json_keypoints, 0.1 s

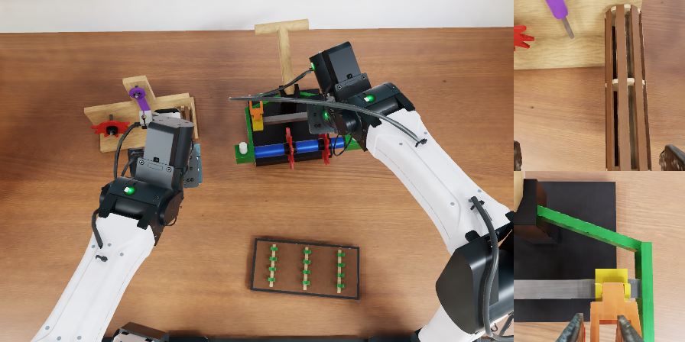R 430 -83 172, 51 3 -86, 10 -99 2, 15. L 335 213 184, 63 17 -75, 13 -98 -12, 69. Camera 25 41 881, 37 2 -93, 0 -100 -2
{"right": {"points": [368.6, -87.0, 274.8, 428.5, -65.4, 171.6, 432.1, -100.5, 172.4]}, "left": {"points": [259.2, 192.6, 274.4, 341.0, 169.7, 178.7, 329.5, 257.1, 189.1]}}

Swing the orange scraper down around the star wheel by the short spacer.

{"right": {"points": [371.6, -82.5, 284.5, 434.1, -55.6, 184.2, 438.5, -89.7, 183.7]}, "left": {"points": [257.7, 193.9, 271.9, 339.2, 172.9, 175.4, 326.2, 260.2, 186.5]}}
